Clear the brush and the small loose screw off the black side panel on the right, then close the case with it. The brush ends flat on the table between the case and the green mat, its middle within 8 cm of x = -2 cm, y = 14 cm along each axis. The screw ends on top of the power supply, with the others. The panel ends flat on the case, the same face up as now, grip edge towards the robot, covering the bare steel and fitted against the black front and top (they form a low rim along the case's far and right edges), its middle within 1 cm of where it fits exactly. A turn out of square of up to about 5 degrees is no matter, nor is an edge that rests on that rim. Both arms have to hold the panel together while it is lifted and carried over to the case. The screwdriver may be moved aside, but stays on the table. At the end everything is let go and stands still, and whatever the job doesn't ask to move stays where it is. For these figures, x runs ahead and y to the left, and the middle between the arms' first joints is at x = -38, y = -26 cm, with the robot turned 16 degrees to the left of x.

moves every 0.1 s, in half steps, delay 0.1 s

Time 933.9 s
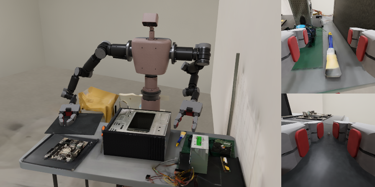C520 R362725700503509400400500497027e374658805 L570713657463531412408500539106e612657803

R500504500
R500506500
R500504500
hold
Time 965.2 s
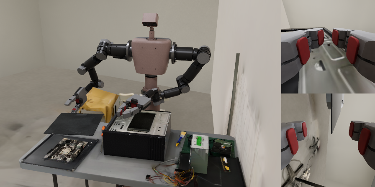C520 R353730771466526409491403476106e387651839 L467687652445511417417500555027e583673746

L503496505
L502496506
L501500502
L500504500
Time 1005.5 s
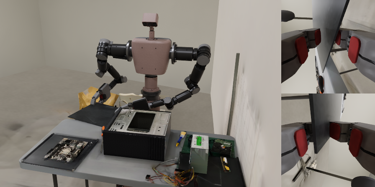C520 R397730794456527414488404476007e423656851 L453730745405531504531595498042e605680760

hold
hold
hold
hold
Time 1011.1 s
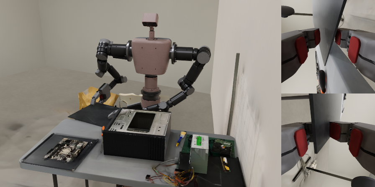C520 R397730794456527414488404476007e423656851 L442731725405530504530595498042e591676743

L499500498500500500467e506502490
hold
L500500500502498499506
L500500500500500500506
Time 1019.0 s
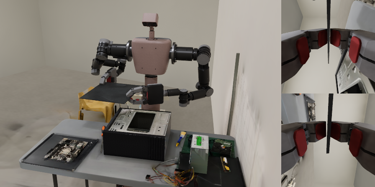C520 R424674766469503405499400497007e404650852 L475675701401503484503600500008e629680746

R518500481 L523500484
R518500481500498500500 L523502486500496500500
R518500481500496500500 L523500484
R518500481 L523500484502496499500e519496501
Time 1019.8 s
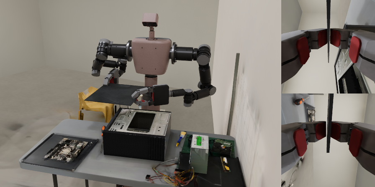C520 R431674758473504404499400496008e405652850 L484675694402504479503600501008e634679749

R517500479498496501500 L523500484
R516500481 L523500486500496500500
R516500481500498500500 L523500484500494500500
R518500481500496500500 L523502484
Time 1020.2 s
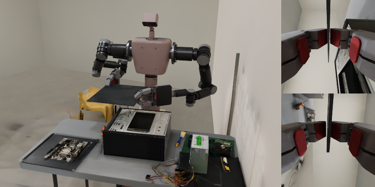C520 R435674754475503403500400497008e406654849 L489674691403503476503600500008e637678752

R518500481 L523502484500496500500
R514500484500498500500 L519500487
R514498484 L519500487500496500500
R518498481500496500500 L521500484
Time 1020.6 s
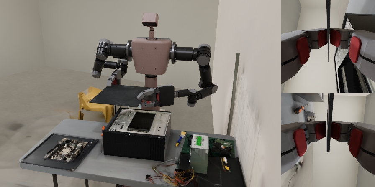C520 R439674750477503403500400497008e407655848 L494675688404503473503600500008e638677754

R518500481 L523500486500496500500
R518500481499498498500 L523500484
R517498479499496498500 L523502484502496499500
R517500479 L523500484500494500500
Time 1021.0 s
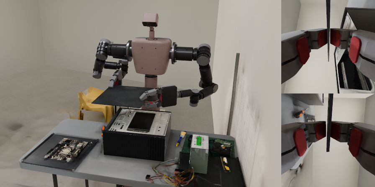C520 R443674746479503402499400497008e408656847 L499675684404503471503600500008e640676756

R518500481 L523500486
R514498484500498500500 L519500487500496500500e513494501
R514498484 L519500485
R518500481500496500500 L522502488500498500500
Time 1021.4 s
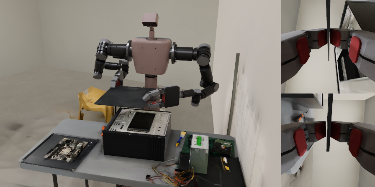C520 R447674741481503402499400497008e410658846 L504675681405503467503600501008e642675758

R517500479 L523500484500496500500
R518500481500498500500 L523500484500496500500
R518498481500496500500 L523500484500496500500
R518498481 L523502484502496499500
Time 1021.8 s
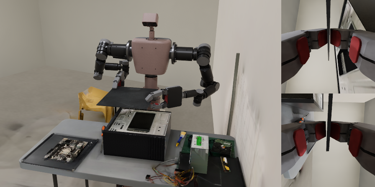C520 R451674737484504401500400496008e411659845 L509675677406503465503600500008e644674759

R518500481498498501500 L523500486500496500500
R514500482 L519500487
R514500482500498500500 L519500487500496500500
R516500481500496500500 L521500484
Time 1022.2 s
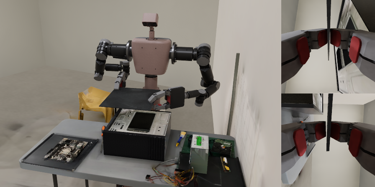C520 R454674734486503401500400497008e412661844 L513675674407504463504600501008e645673761

R518498481 L523500484500496500500
R518498481500498500500 L524500483500494500500
R518500481500496500500 L523500486
R518500481 L521500484500496500500
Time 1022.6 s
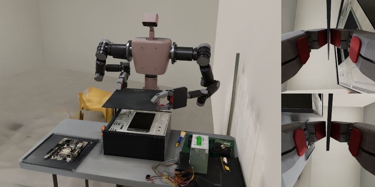C520 R458674729488503401500400497008e414662843 L518675671408503460503600501008e646673762

R517500479500498500500 L523502484
R516498481 L521500486502496499500
R516498483500498500500 L521500484
R518500481500496500500 L521500486501496502500
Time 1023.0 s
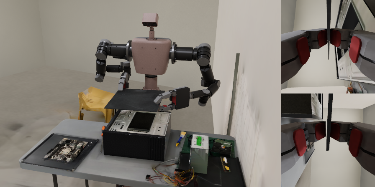C520 R463674725490503401500400497008e416664841 L523675667410504457504600501008e647672764

R517500479 L523500484e493500512
R517498479499498498500 L523500484500496500500
R518498481499496498500 L524500483
R518500481 L523500484500496500500
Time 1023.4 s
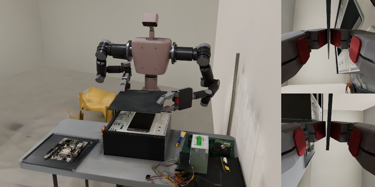C520 R466674721493504400500400496007e418665839 L527675664411503455503600501008e647672765

R517500479500498500500e512502499 L523500484500494500500
R516498481 L519500487
R514500484500498500500 L521500486500496500500
R518500481500496500500 L523500484
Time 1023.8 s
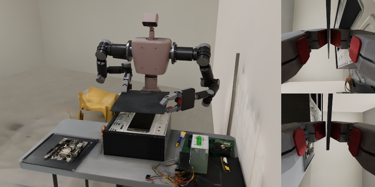C520 R470674717495504400500400496008e420666838 L532675661412503452503600501008e647671766

R517498479 L523500484502496499500
R517498479500496500500 L523500484
R518498481 L523500486500496500500
R518500481498498501500 L523500484
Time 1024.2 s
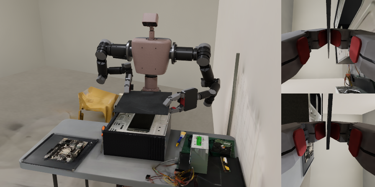C520 R474674713497504400500400496008e422668836 L537675658414504450504600501008e648670766

R517500479498498501500 L523500484500496500500
R514498482500498500500 L519500487
R516500483500496500500 L519500487500496500500
R518500481 L521500484
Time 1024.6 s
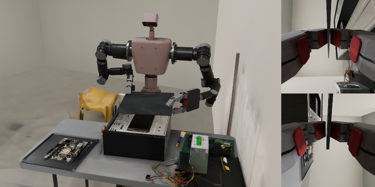C520 R479675708500503400501400497008e425669834 L542675654415504447504600501008e648670766

R517500479500498500500 L523502484501496502500
R517500479 L523500484500494500500
R518500481500496500500 L523500486
R520500480 L523502486500496500500
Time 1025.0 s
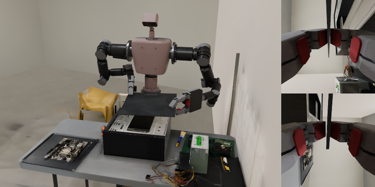C520 R482675704502503400501400497008e427670832 L546675651417504445504600501008e649670767

R518500481500498500500 L523502484
R516500481 L521500486500496500500
R511512487499498498500 L514510490
R508522490 L509522494
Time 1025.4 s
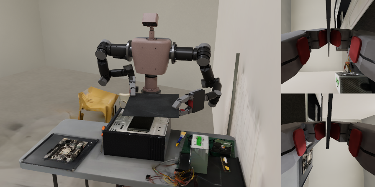C520 R486675700503503400500400497008e429671830 L551676648418504442504600501008e649669767

R506524492 L509526494
R506524492 L509524494500498500500
R508522492500498500500 L509522494
R507520494 L507520494
